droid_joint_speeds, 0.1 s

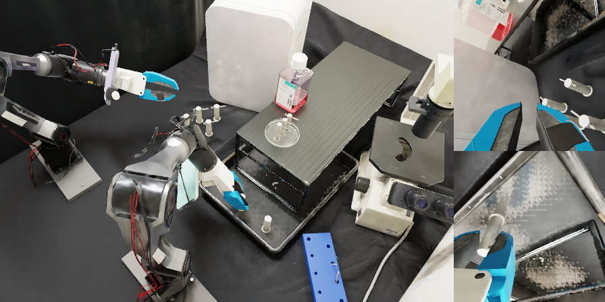R joints 35 81 -43 -31 56 50, 273 -242 46, 33 -29 -90, 68 73 1, 24. L joints 25 70 -23 90 -60 146, 345 118 178, 68 -66 -32, -53 -14 -83, 13. Camera -108 -562 904, 44 44 -79, 71 -71 0

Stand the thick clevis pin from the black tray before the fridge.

[0.00, 0.00, 0.00, 0.00, 0.00, 0.00, 1.00, 0.00, 0.00, 0.00, 0.00, 0.00, 0.00, 0.90]
